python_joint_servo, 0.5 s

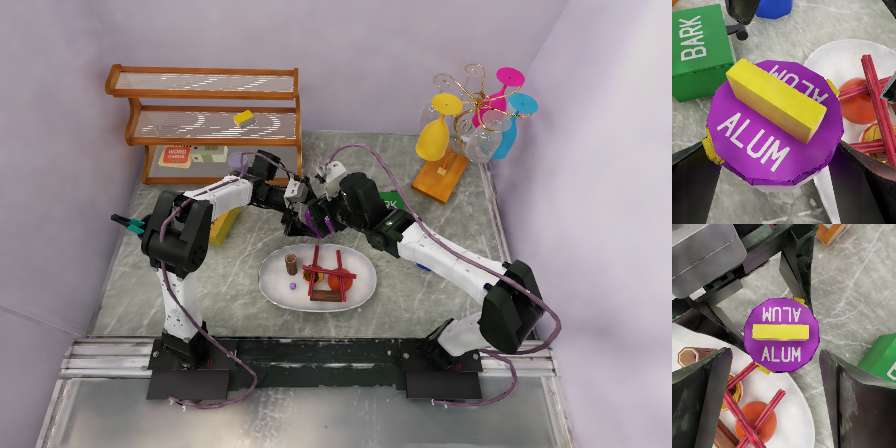R joints 45 83 63 -11 2 0, 311 -8 197, 62 57 -53, 68 -73 0, 70. L joints -21 114 76 -25 73 64, 331 13 115, -22 -95 -23, -97 23 0, 78. Camera -156 5 976, 48 -4 -87, 0 -100 5
right.servo_j([0.782, 1.454, 1.100, -0.200, 0.038, 0.005])
right.gripper.move(0.070)
left.servo_j([-0.370, 1.991, 1.319, -0.440, 1.281, 1.110])
left.gripper.move(0.078)

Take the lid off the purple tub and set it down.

right.servo_j([0.778, 1.530, 1.081, -0.094, 0.056, -0.018])
left.servo_j([-0.370, 1.997, 1.323, -0.448, 1.272, 1.105])
left.gripper.move(0.037)
